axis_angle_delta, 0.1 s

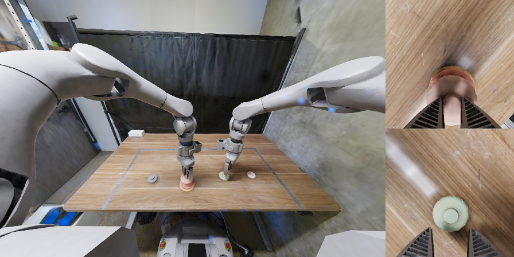R 347 -194 74, 0 0 -100, 75 -66 0, 48. L 298 63 92, 0 0 -100, -75 -66 0, 24. Base. Camera -117 29 643, 87 0 -49, 1 -100 1

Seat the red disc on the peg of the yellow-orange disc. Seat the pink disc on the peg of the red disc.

right position: 0.1 0.0 0.2; rotation: 0.70 -0.62 0.36 0.1; gripper: 4.9
left position: -0.2 -0.1 -0.1; rotation: 0.60 0.80 0.03 0.2; gripper: 1.8
base: 0.0 0.0 0.0
